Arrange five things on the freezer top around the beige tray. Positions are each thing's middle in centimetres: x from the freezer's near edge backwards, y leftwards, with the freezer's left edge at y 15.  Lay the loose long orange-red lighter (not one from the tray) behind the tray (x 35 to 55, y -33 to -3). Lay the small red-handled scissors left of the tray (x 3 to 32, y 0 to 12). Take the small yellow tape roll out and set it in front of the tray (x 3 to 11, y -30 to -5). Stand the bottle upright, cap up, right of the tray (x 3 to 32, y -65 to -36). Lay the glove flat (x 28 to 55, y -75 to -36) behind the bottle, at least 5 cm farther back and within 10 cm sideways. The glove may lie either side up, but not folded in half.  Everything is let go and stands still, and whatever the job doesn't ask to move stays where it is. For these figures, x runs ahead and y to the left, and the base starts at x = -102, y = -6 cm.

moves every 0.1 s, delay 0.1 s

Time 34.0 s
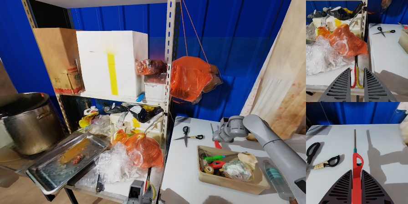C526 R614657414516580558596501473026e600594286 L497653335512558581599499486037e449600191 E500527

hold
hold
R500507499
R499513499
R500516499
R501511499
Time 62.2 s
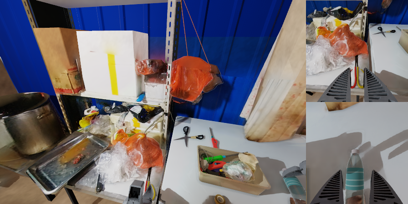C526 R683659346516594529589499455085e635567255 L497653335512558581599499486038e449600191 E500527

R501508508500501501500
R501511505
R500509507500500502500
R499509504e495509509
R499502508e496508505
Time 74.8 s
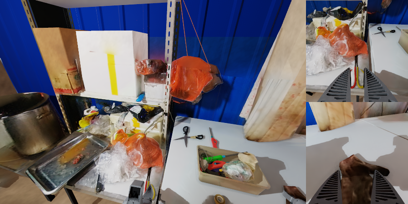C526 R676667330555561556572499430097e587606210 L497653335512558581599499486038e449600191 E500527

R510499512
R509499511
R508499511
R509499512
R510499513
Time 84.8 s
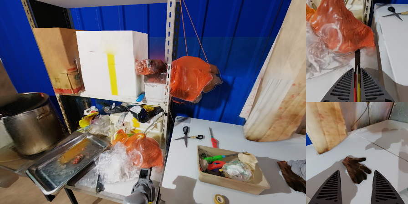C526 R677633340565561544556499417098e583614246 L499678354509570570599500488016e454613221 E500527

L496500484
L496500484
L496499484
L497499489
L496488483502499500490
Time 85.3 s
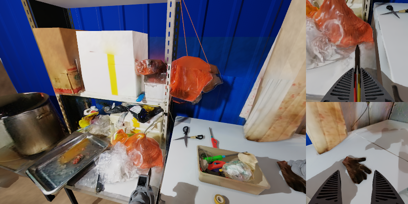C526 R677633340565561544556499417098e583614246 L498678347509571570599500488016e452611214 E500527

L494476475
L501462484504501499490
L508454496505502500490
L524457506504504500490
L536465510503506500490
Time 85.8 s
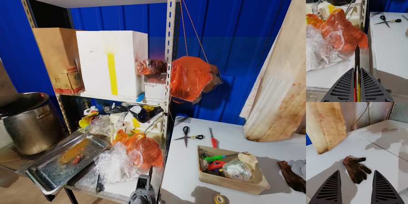C526 R677633340565561544556499417098e583614246 L503661341512567573599500484016e452610210 E500527

L541467515503507500490
L541466516504507500490
L523477512503504500490
L505491507
L498498503
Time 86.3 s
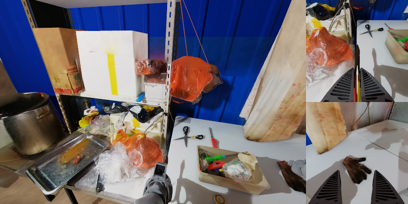C526 R677633340565561544556499417098e583614246 L518650346519564574597500475016e457613220 E500527

L498498502
L498498502
L498498502
L499499501
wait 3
L505502502
L511504503499501500490
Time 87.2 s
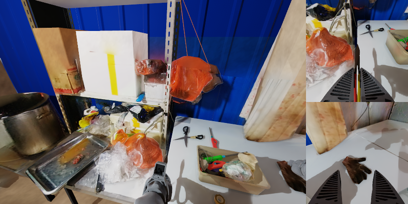C526 R677633340565561544556499417098e583614246 L519651347519564574597500475016e458613221 E500527

L514506503498503500490
L511504503
L513505502
L515506501498502500490
L516506502498503500490
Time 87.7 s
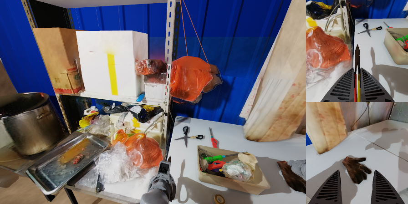C526 R677633340565561544556499417098e583614246 L524653348520566573596500473016e460614224 E500527

L512504502
L514505501
L516506501498503500490
L516506503498503500490
L513505502
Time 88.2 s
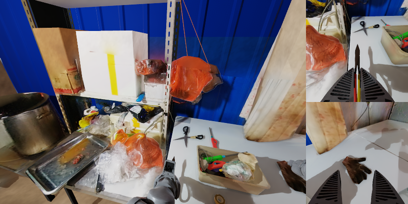C526 R677633340565561544556499417098e583614246 L529656350522567571595501470016e463614229 E500527

L514505501499502499490
L516505501499503499490
L518505502498503500490
L514504502
L513505502499502500490
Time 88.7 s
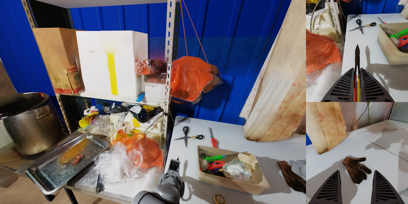C526 R677633340565561544556499417098e583614246 L535658352524569568594500467016e465614233 E500527

L514507501499503500490
L516507502498503499490
L513505502
L509508501
L507512500
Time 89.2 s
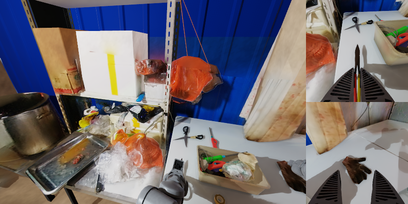C526 R677633340565561544556499417098e583614246 L539662353525570567593500464016e466614237 E500527

L507515500e493501506
L505511499499501500490e492501507
L500506500
L502504499
L502504498500501500521
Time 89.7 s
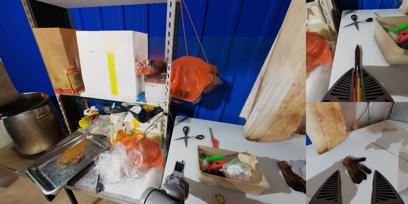C526 R677633340565561544556499417098e583614246 L540666353526571566593500464016e465615238 E500527

L502502499500501500521
L502501498500501499517
L503501498
L503501498
L503501498
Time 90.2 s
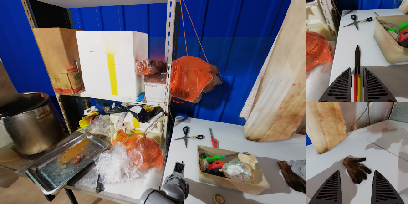C526 R677633340565561544556499417098e583614246 L541666353526570566593500464035e464615238 E500527

L502501498
L499483496
L496465494501500500500
L486462485504500498511
L476470477506499498511
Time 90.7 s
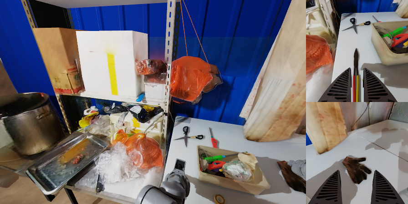C526 R677633340565561544556499417098e583614246 L539655351528568568593499463039e462614235 E500527

L472476470506500498514
L472475470507500498510
L472475470507500498513
L473476469507500498509
L483487480504500499506
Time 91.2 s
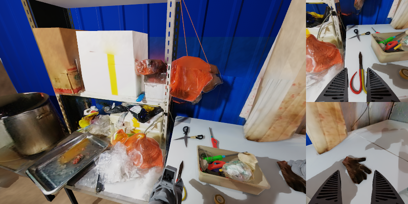C526 R677633340565561544556499417098e583614246 L527642336531558576593499463058e449613219 E500527

L493498491
L497500499
L498499501
L498499501
L498499501
hold
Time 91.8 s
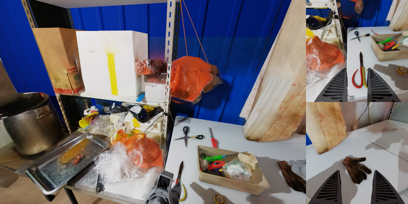C526 R677633340565561544556499417098e583614246 L526641334531557576593499463059e444611214 E500527

hold
hold
hold
hold
hold
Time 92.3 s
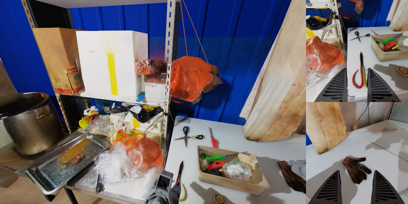C526 R677633340565561544556499417098e583614246 L525641334531557576593500463059e444611214 E500527

hold
hold
hold
hold
hold
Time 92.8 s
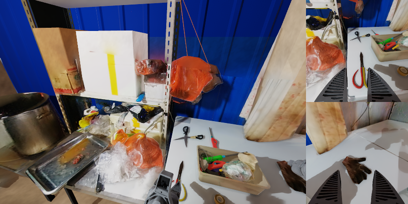C526 R677633340565561544556499417098e583614246 L525641334531557576593500463059e444611214 E500527

hold
hold
hold
hold
hold
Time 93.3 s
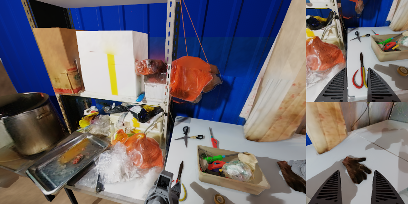C526 R677633340565561544556499417098e583614246 L525641334531557576593500463059e444611214 E500527

done
